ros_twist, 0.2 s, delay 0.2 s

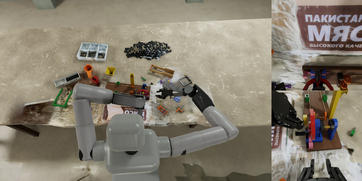R 429 -209 64, 28 75 -60, 95 -30 6, 27. L 401 -92 84, 55 -15 -82, 18 98 -6, 14. Camera -122 -22 1145, 48 -1 -88, -5 -100 -1

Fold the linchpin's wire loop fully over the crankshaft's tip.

right_twist: {linear: {x: 0.000, y: 0.000, z: 0.000}, angular: {x: 0.00, y: 0.00, z: 0.00}}
right_gripper: {position: 0.027}
left_twist: {linear: {x: 0.009, y: -0.002, z: -0.011}, angular: {x: 0.00, y: 0.00, z: 0.00}}
left_gripper: {position: 0.013}
